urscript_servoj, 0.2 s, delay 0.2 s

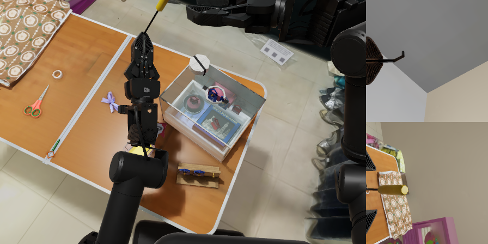R joints -58 -16 20 -96 -42 65 43, 559 80 444, 19 96 -22, 95 -24 -20, 51. L joints 4 1 -9 -117 142 -6 -15, 555 213 323, 93 15 34, -31 81 50, 4. Camera 145 46 813, 37 6 -93, 15 -99 0
servoj([-1.0113, -0.2865, 0.3557, -1.6681, -0.7326, 1.1317, 0.7531]) # right
rq_move(134) # right
servoj([0.0783, 0.0138, -0.1654, -2.0378, 2.4764, -0.1058, -0.2572]) # left
rq_move(245) # left

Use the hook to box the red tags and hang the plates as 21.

servoj([-1.0605, -0.2538, 0.3524, -1.6452, -0.7709, 1.1502, 0.7076]) # right
rq_move(140) # right
servoj([0.0593, 0.0753, -0.2170, -2.0328, 2.5423, -0.1360, -0.3249]) # left
rq_move(255) # left
